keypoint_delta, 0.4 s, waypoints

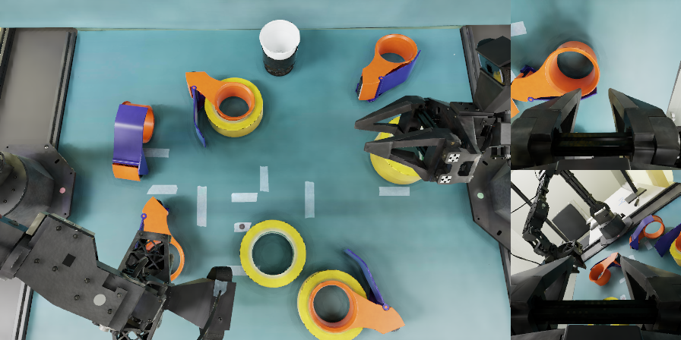R 136 434 169, -100 -1 2, 1 62 78, 54. L -183 571 -19, -17 98 5, -13 3 -99, 31. Camera 679, -4 96 28, 100 4 0

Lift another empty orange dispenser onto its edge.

R500500500500497497500503504 L498519498495499508495498499
